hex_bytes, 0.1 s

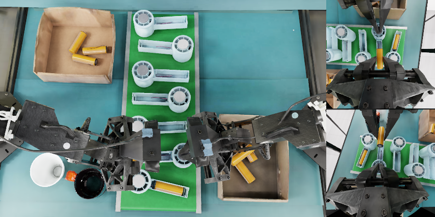R 48 684 82, -65 75 -11, -15 1 99, 0. L -62 666 76, 41 91 1, 4 -1 -100, 20. Camera 781, -1 96 27, 100 1 0

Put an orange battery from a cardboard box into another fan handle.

800800800800800800FFF8477FB831800800800FFF
